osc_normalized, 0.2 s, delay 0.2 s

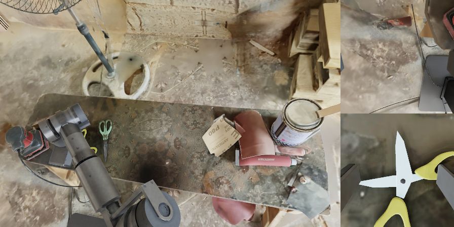R 480 69 34, 11 40 -91, 99 -1 12, 60. L 454 432 155, -1 1 -100, 4 -100 -1, 80. Camera 315 -461 727, 43 24 -87, 18 -97 -18

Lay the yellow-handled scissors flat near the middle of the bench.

[-0.018, -0.093, -0.005, -0.034, 0.060, 0.115, -0.47, 0.000, 0.000, 0.000, 0.000, 0.000, 0.000, -1.00]
